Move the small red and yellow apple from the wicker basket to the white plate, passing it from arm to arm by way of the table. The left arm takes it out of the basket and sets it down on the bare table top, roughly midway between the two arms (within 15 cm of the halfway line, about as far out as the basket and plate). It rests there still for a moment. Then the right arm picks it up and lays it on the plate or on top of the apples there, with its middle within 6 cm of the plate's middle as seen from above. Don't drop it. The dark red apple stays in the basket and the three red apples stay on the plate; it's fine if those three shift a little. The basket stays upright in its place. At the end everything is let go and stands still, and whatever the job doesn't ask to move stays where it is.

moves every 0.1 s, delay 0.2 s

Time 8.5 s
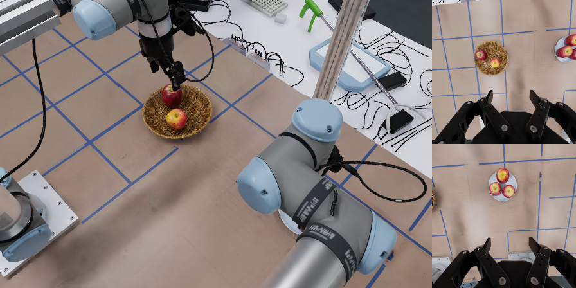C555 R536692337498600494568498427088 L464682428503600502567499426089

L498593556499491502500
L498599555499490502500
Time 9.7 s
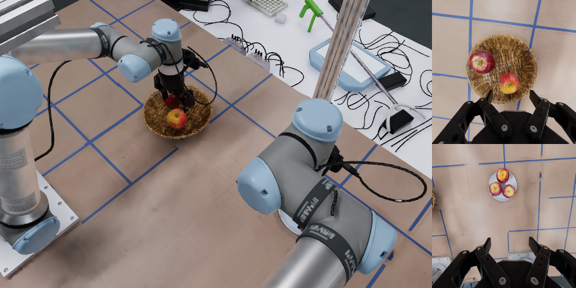C555 R536692337498600494568498427088 L463742457500600500580500440089

L500503500
hold
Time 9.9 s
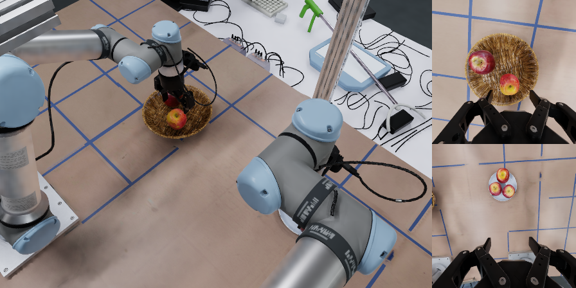C555 R536692337498600494568498427088 L463744457500600500580500441089

hold
hold
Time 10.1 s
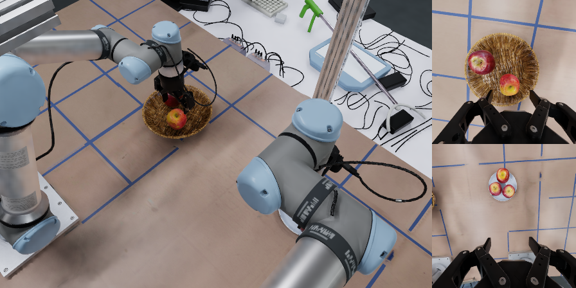C555 R536692337498600494568498427088 L463744457500600500580500441089

hold
hold
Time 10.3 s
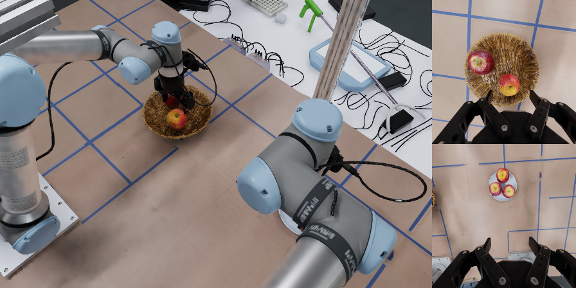C555 R536692337498600494568498427088 L463745457500600500580500441089

L499512500
L498525500
L498538500
L498546500
L499543500
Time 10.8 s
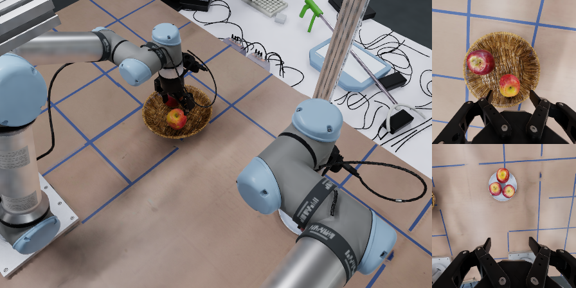C555 R536692337498600494568498427088 L463746457500600500581500441089

L499538500
L500528500
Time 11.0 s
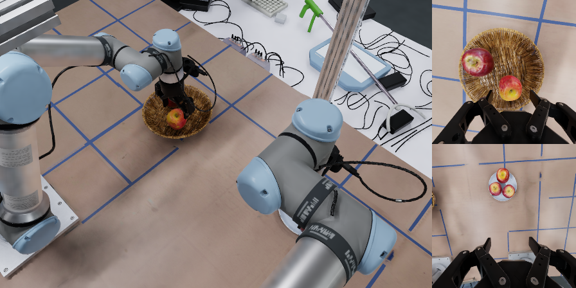C555 R536692337498600494568498427088 L463752457500600500581500441089

L500519500
L500510500500500500460
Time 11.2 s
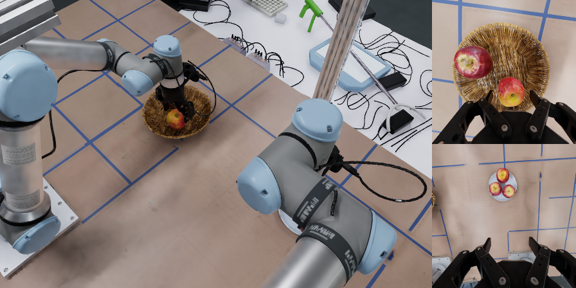C555 R536692337498600494568498427088 L463757457500600500581500441089

L500504500500500500460
L500501500500500500460
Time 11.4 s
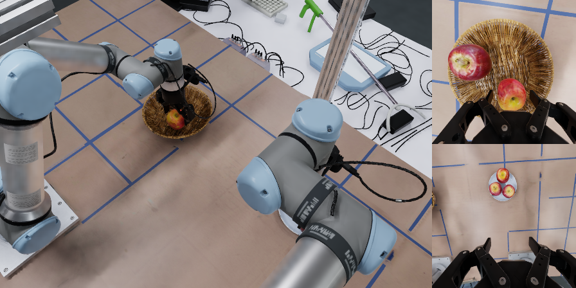C555 R536692337498600494568498427088 L463760457500600500581500441089

hold
L500499500500500500460
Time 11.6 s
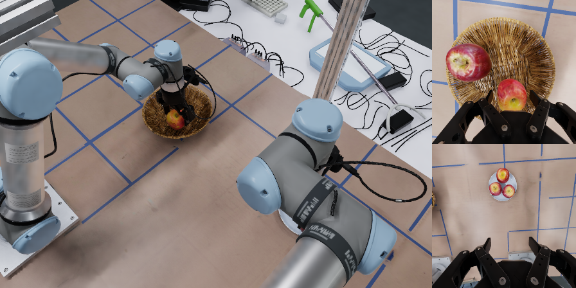C555 R536692337498600494568498427088 L463760457500600500581500441081

L500499500500500500460
L500499500500500500460
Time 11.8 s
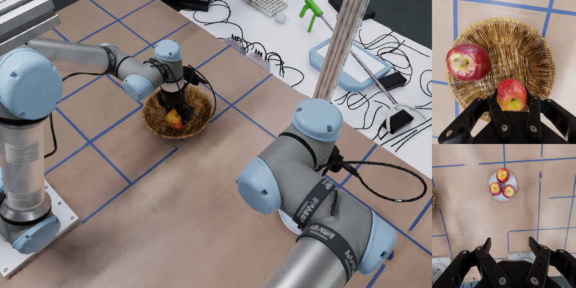C555 R536692337498600494568498427088 L463760457500600500581500441065

L500499500500500500460
L500484500
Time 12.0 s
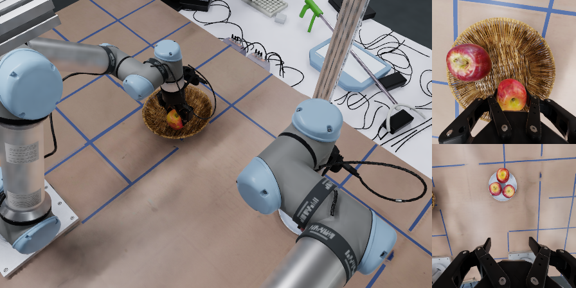C555 R536692337498600494568498427088 L463760457500600500581500441064

L500469499
L513449491
L526432482
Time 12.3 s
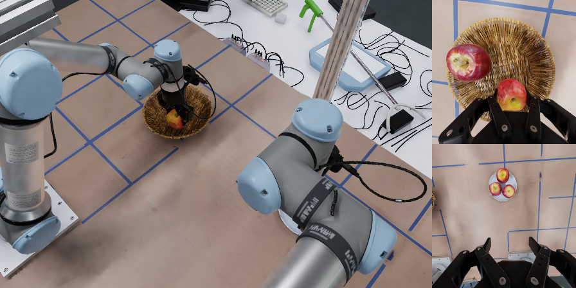C555 R536692337498600494568498427088 L463760457500600500581500441064

L548439467
L565450455
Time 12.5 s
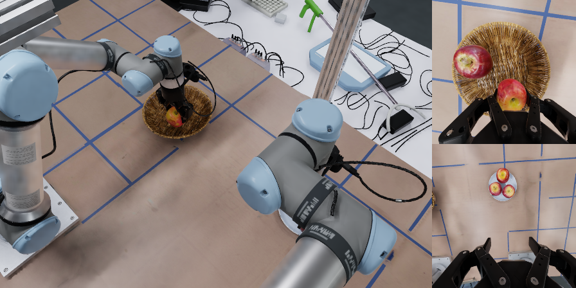C555 R536692337498600494568498427088 L463755457500600499581500441064

L577469445
L585484439
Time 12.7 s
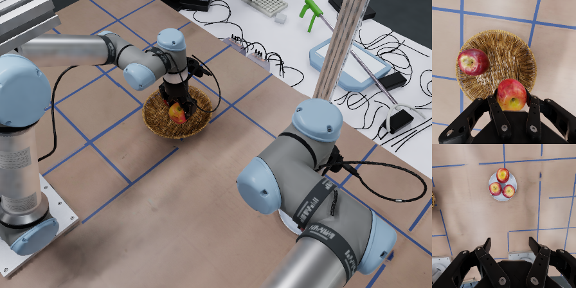C555 R536692337498600494568498427088 L468747454500600499581500441064

L589496436
L591503435
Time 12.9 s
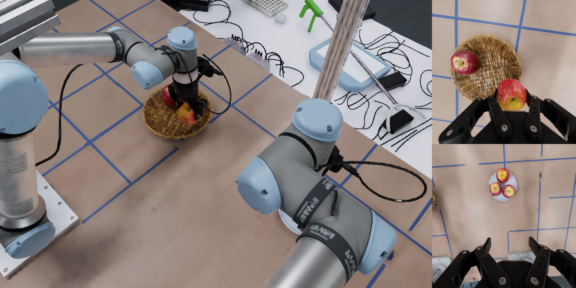C555 R536692337498600494568498427088 L477742447500600500581499441064

L591511435
L591518435
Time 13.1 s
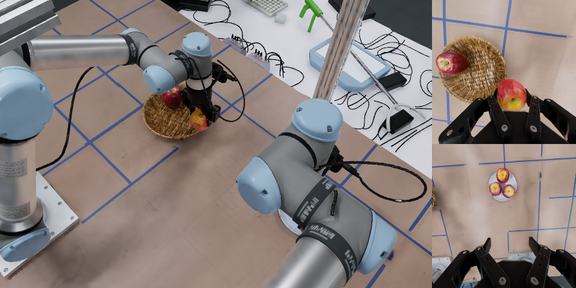C555 R536692337498600494568498427088 L485741442500600500581499441064

L583529440
L576539444
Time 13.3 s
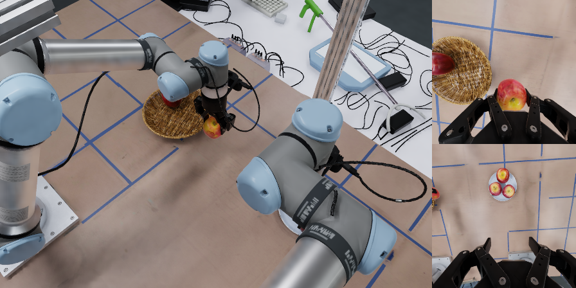C555 R536692337498600494568498427088 L499743432500600500581499441064

L558547457
L543552468
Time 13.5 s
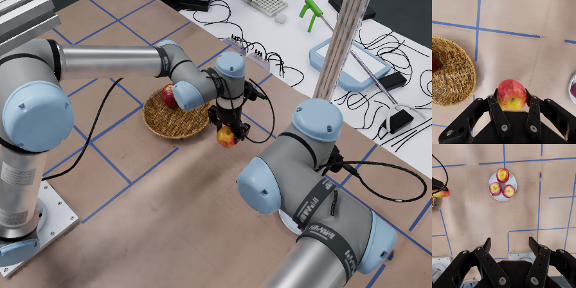C555 R536692337498600494568498427088 L509746425500600500581499441064

L527547480
L515540489
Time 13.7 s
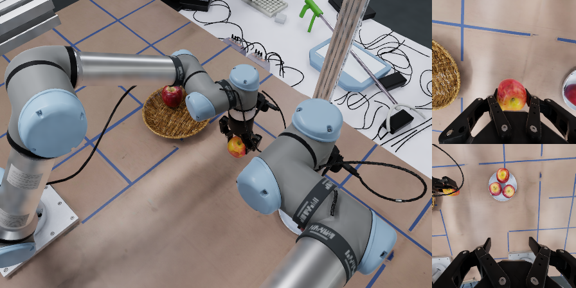C555 R536692337498600494568498427088 L517751419500600499581500441064

L508527494
L504516497
